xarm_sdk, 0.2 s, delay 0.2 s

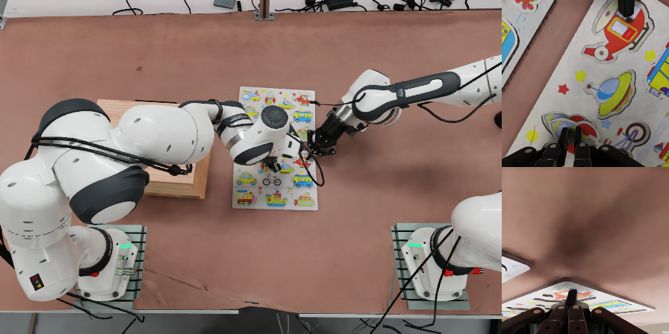R 323 -153 17, -54 54 -64, -71 -70 1, 0. L 302 0 22, 0 1 -100, -87 -49 -1, 12. Camera -52 39 1041, 31 2 -95, 0 -100 -2
right.set_servo_cartesian([322.7, -152.9, 17.2, 179.3, 49.9, -46.0])
right.set_gripper_position(0)
left.set_servo_cartesian([301.9, -0.3, 22.2, -179.4, 0.6, -60.9])
left.set_gripper_position(115)

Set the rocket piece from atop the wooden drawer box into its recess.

right.set_servo_cartesian([327.5, -144.9, -3.7, 179.8, 50.1, -45.9])
left.set_servo_cartesian([311.7, -3.1, 34.0, -180.0, -0.6, -59.9])
left.set_gripper_position(3)
